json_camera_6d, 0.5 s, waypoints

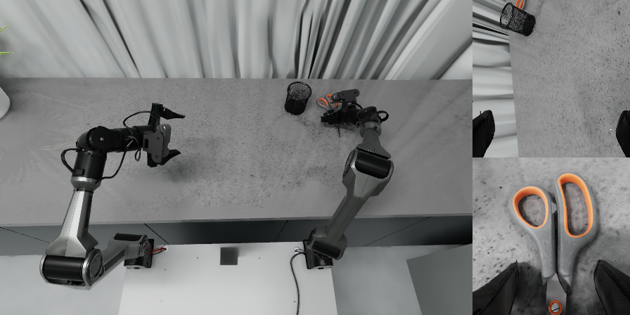R 381 -170 1075, -16 -25 96, 98 -18 12, 59. L -164 -64 771, 69 -12 72, -17 93 32, 98. Camera 887, 0 -46 -89
{"right": {"position": [0.381, -0.170, 1.075], "rotation": [-0.142, -0.952, -0.270, 0.977, -0.180, 0.118], "gripper": 0.059}, "left": {"position": [-0.164, -0.064, 0.771], "rotation": [0.707, 0.339, -0.621, -0.170, 0.933, 0.316], "gripper": 0.098}}

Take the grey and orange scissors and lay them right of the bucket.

{"right": {"position": [0.386, -0.181, 1.001], "rotation": [-0.142, -0.953, -0.268, 0.977, -0.179, 0.117], "gripper": 0.060}, "left": {"position": [-0.164, -0.065, 0.771], "rotation": [0.708, 0.339, -0.620, -0.170, 0.933, 0.316], "gripper": 0.099}}
